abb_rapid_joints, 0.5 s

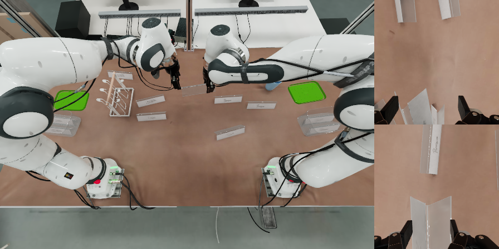R joints 24 17 20 -106 -7 123 128, 451 -92 214, 0 0 -100, -99 -17 0, 60. L joints -27 13 -17 -109 -6 131 -132, 462 71 248, 1 -21 -98, 100 5 0, 89. Camera -53 22 936, 35 1 -94, -1 -100 -1
T_ROB_R: MoveAbsJ [24.3,17.1,20.5,-106.3,-6.8,123.1,128.4], vmax, fine, tool0;
T_ROB_R: g_MoveTo 60.3;
T_ROB_L: MoveAbsJ [-26.7,13.4,-17.3,-109.1,-6.3,130.9,-131.7], vmax, fine, tool0;
T_ROB_L: g_MoveTo 88.8;

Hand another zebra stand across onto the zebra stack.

T_ROB_R: MoveAbsJ [26.9,22.8,18.7,-98.0,-7.6,119.9,135.8], vmax, fine, tool0;
T_ROB_R: g_MoveTo 20.9;
T_ROB_L: MoveAbsJ [-28.3,18.8,-17.0,-108.2,-4.2,135.4,-134.0], vmax, fine, tool0;
T_ROB_L: g_MoveTo 88.5;
